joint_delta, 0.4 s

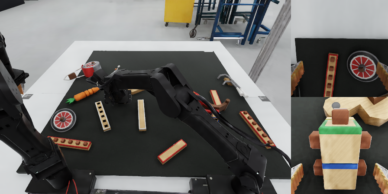R joints 57 153 131 -44 30 48, 402 161 30, 61 1 -79, 2 -100 0, 80. L joints 38 79 77 -78 -11 -53, 180 467 222, 0 25 -97, 100 3 0, 86. Camera -195 -3 566, 75 4 -66, 4 -100 -1

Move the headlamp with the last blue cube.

R496507503518506492500 L500500500500500500501
